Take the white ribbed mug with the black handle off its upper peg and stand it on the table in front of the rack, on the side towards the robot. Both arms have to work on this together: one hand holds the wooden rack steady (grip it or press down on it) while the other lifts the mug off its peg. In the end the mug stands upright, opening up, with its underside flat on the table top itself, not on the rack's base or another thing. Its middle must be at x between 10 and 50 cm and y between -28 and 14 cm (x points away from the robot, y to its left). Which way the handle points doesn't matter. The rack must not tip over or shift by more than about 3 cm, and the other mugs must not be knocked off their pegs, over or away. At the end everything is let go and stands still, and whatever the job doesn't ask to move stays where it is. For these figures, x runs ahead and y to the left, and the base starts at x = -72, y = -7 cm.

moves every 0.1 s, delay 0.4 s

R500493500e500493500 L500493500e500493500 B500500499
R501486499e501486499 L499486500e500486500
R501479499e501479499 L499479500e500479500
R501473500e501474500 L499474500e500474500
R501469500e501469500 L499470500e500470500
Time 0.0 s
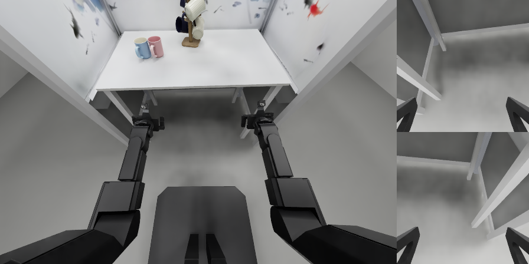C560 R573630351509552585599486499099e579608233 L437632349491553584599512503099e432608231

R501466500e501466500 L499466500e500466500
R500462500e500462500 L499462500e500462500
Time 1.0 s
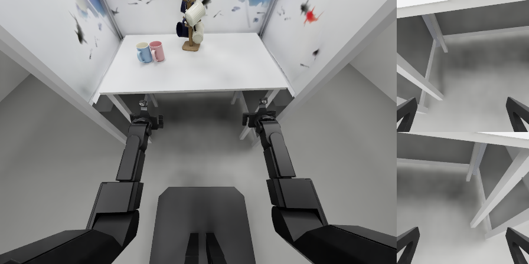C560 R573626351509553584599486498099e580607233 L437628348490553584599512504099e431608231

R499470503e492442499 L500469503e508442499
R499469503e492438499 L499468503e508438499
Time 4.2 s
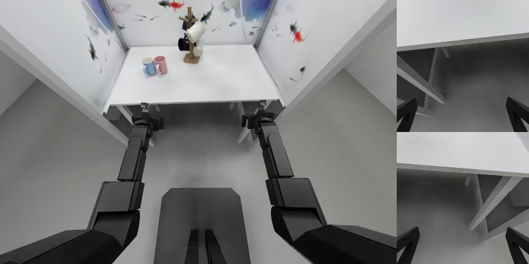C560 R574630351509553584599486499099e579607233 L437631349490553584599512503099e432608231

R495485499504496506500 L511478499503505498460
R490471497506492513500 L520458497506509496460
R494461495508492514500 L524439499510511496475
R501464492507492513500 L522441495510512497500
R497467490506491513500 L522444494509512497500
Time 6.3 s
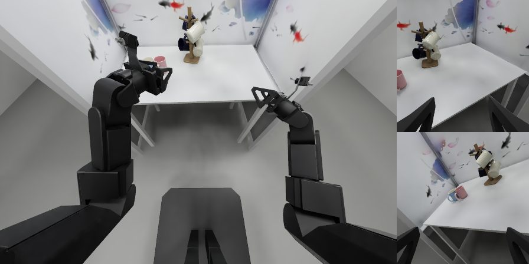C560 R557580344442500581570552550099e587605231 L472559344548516586587500451059e427603248

R501497501
hold
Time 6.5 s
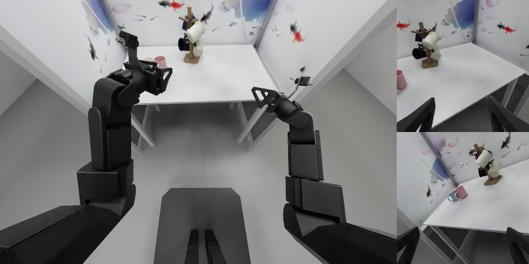C560 R557580344442500581570551550099e587605231 L472559344548516586587500451059e427603248

hold
hold
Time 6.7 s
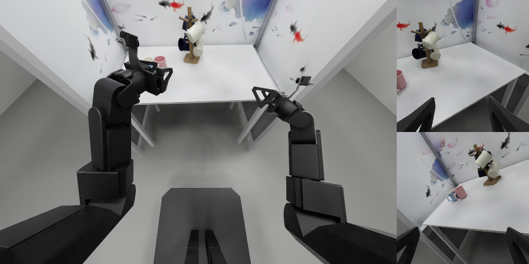C560 R557580344442500581570551550099e587605232 L472559344548516586587500451059e426603248

hold
B505501500
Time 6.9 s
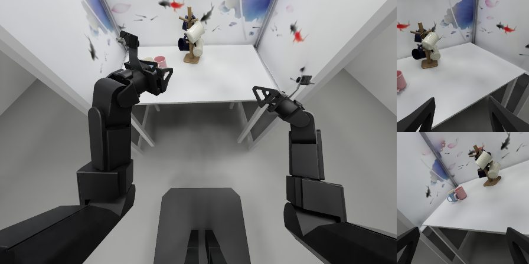C560 R558580344442500581570551550099e587605232 L472558344549516586587501451059e426603248

B510502500
B515503500
B519504500
B520505500
B520505500
B520505500
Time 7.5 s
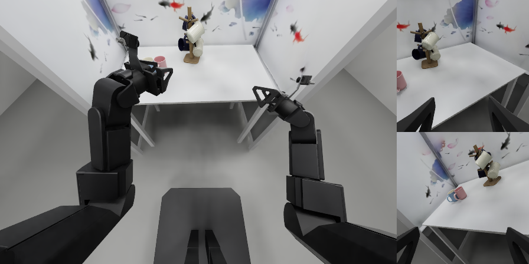C560 R558580344442500581570551550099e587605232 L472559344549516586587501451059e426603248

B520505500
B520505500
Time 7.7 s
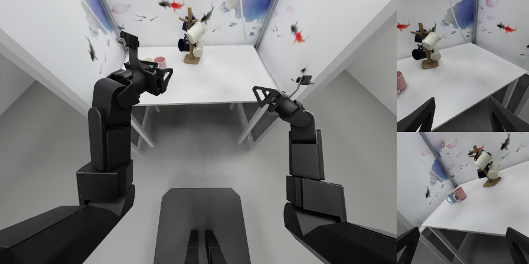C560 R558580344442500581570551550099e587605232 L472559344549516586587501451059e426603248

B520505500
B520505500
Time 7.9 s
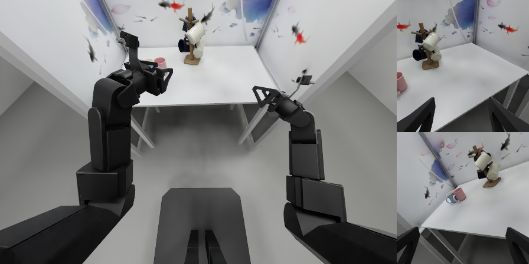C560 R558580344442500581570551550099e587605232 L472559344549516586587501451059e426603248

B520505500
B520505500
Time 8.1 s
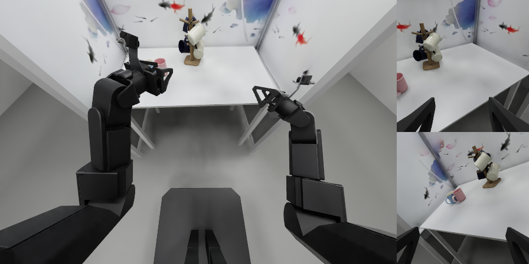C560 R558580344442500581570551550099e587605232 L472559344549516586587501451059e426603248

B520505500
B520505500
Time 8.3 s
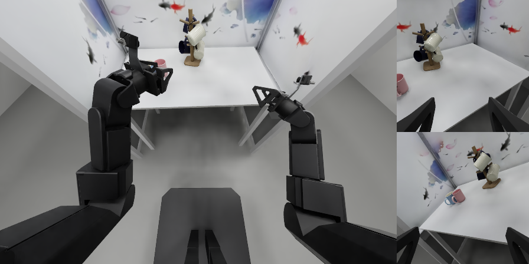C560 R558580344442500581570551550099e587605232 L472559344549516586587501451059e426603248

B520505500
B520505500
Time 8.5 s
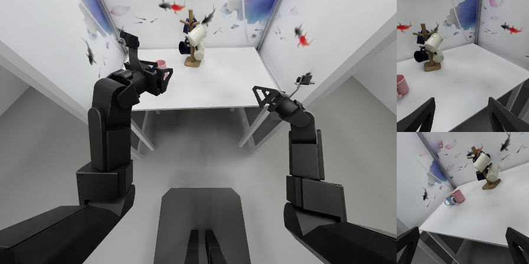C560 R558580344442500581570551550099e587605232 L472559344549516586587501451059e426603248

B520506500
B520506500
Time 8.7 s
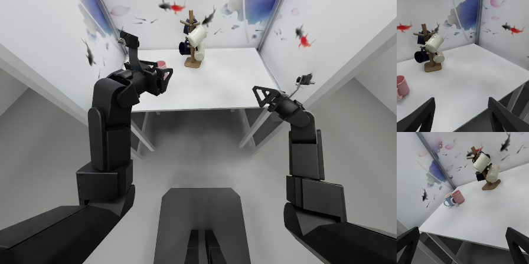C560 R558580344442500581570551550099e587605232 L472559344549516586587501451059e426603248

B520506500
B521505500
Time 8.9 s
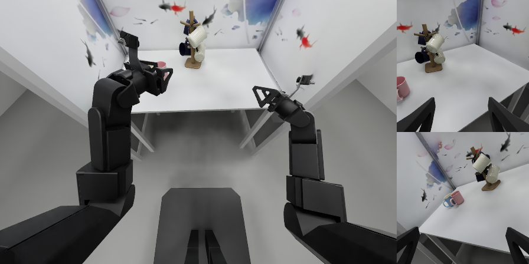C560 R558580344442500581570551550099e587605232 L472559344549516586587501451059e426603248

B521505500
B521505500
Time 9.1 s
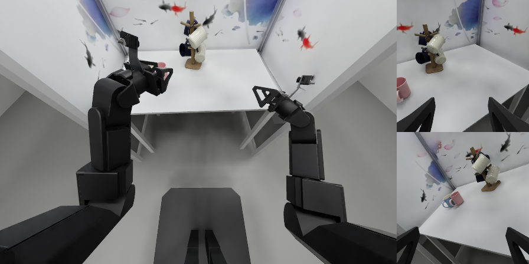C560 R558580344442500581570551550099e587605232 L472559344549516586587501451059e426603248

B520505500
B520505500
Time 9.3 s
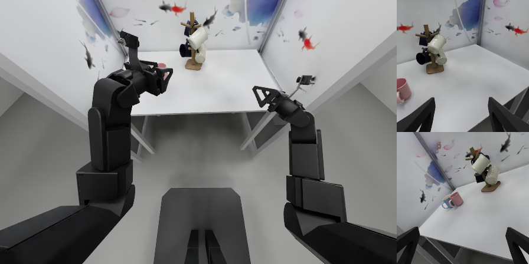C560 R558580344442500581570551550099e587605232 L472559344549516586587501451059e426603248

B520505500
B520505500
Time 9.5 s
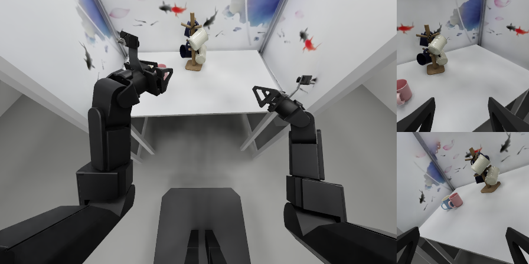C560 R558580344442500581570551550099e587605232 L472559344549516586587501451059e426603248

B520505500
B520505500
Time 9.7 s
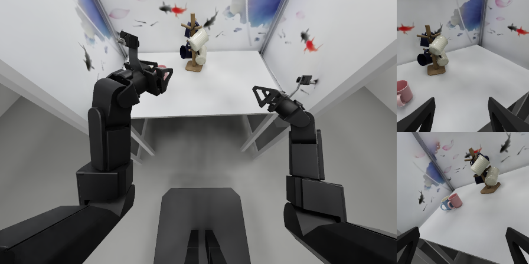C560 R558580344442500581570551550099e587605232 L472559344549516586587501451059e426603248

B520505500
B520505500
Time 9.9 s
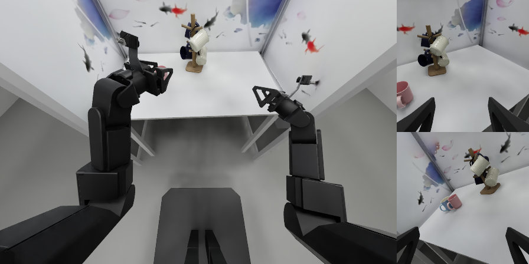C560 R558580344442500581570551550099e587605232 L472559344549516586587501451059e426603248

B520505500
B520505500
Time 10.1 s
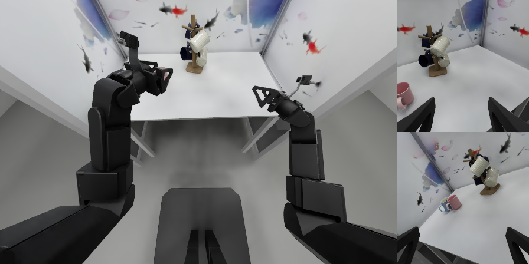C560 R558580344442500581570551550099e587605232 L472559344549516586587501451059e426603248

B520505500
B520505500
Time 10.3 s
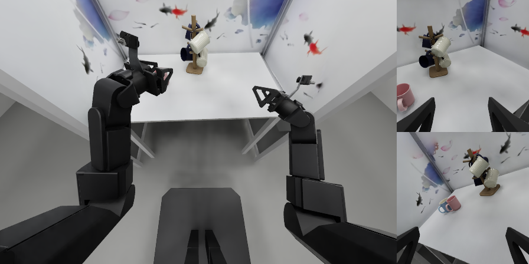C560 R558580344442500581570551550099e587605232 L472559344549516586587501451059e426603248

B520505500
B520505500
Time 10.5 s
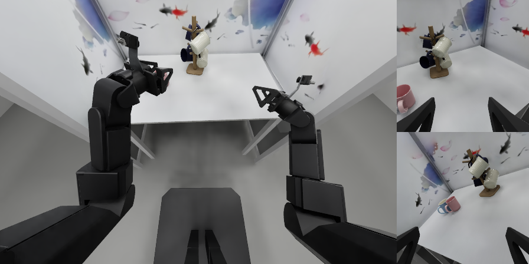C560 R558580344442500581570551550099e587605232 L472559344549516586587501451059e426603248

B520505500
B520505500
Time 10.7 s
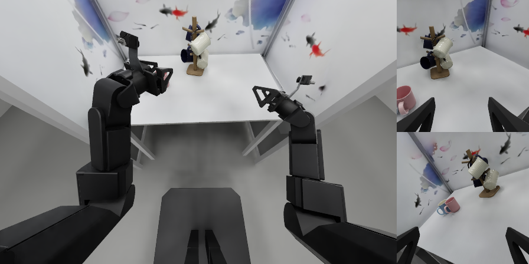C560 R558580344442500581570551550099e587605232 L472559344549516586587501451059e426603248

B520505500
B521505500
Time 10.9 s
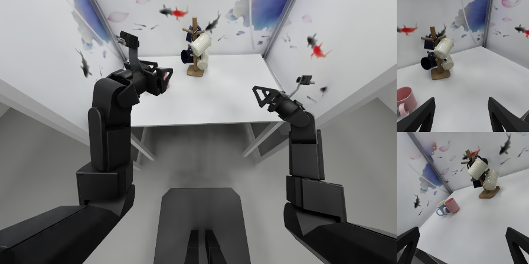C560 R558580344442500581570551550099e587605232 L472559344549516586587501451059e426603248

B521505500
B521505500
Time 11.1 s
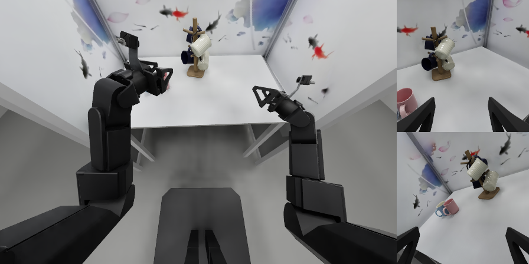C560 R558580344442500581570551550099e587605232 L472559344549516586587501451059e426603248

B520506500
B520506500
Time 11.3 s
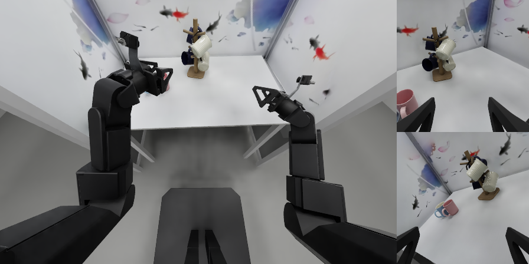C560 R558580344442500581570551550099e587605232 L472559344549516586587501451059e426603248

B520506500
B520505500
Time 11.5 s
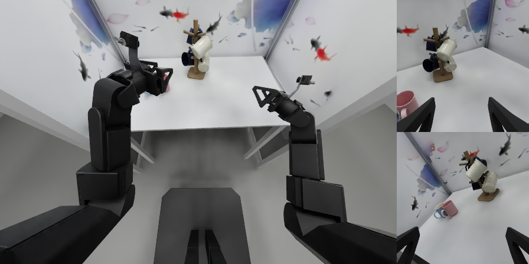C560 R558580344442500581570551550099e587605232 L472559344549516586587501451059e426603248

B520505500
B520505500
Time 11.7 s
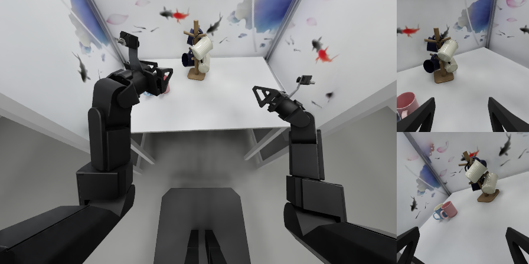C560 R558580344442500581570551550099e587605232 L472559344549516586587501451059e426603248

B520505500
B520505500
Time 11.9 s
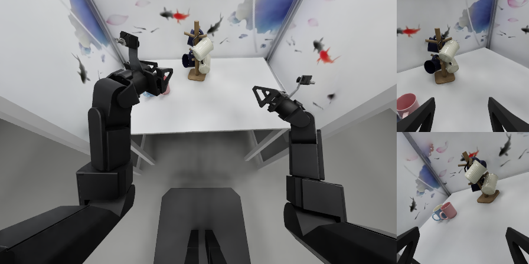C560 R558580344442500581570551550099e587605232 L472559344549516586587501451059e426603248

B520505500
B520505500
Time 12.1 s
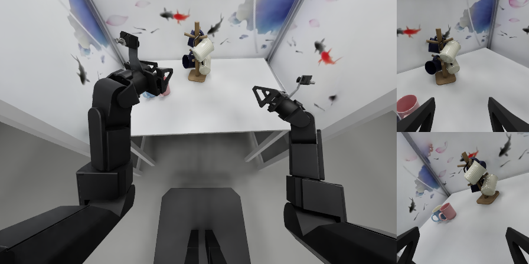C560 R558580344442500581570551550099e587605232 L472559344549516586587501451059e426603248

B520505500
B520505500
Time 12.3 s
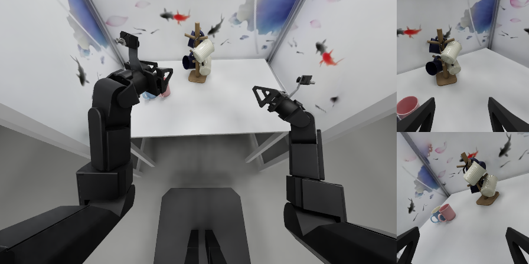C560 R558580344442500581570551550099e587605232 L472559344549516586587501451059e426603248

B520505500
B520505500
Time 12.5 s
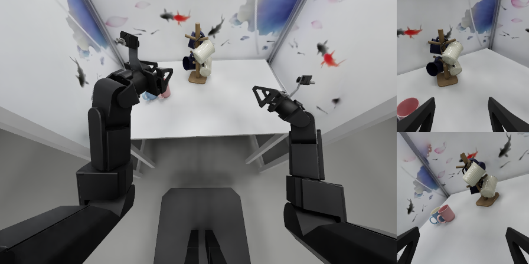C560 R558580344442500581570551550099e587605232 L472559344549516586587501451059e426603248

B520505500
B520505500
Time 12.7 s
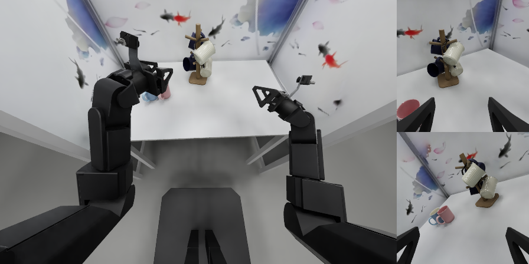C560 R558580344442500581570551550099e587605232 L472559344549516586587501451059e426603248

B521505500
B521505500
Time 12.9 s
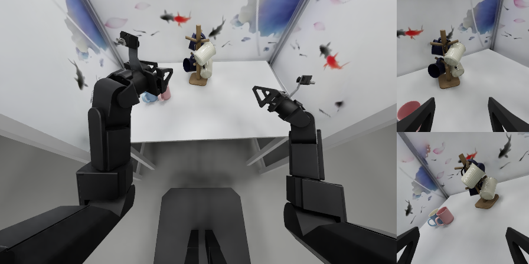C560 R558580344442500581570551550099e587605232 L472559344549516586587501451059e426603248

B521505500
B520505500
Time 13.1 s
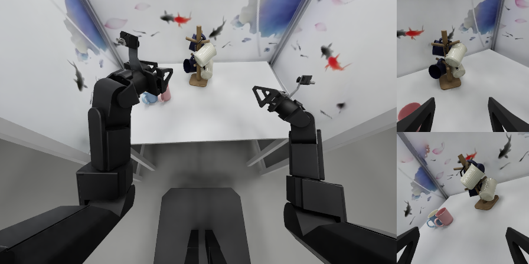C560 R558580344442500581570551550099e587605232 L472559344549516586587501451059e426603248

B520505500
B520505500
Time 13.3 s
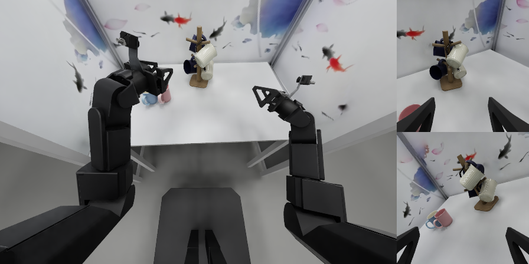C560 R558580344442500581570551550099e587605232 L472559344549516586587501451059e426603248

B520505500
B520505500
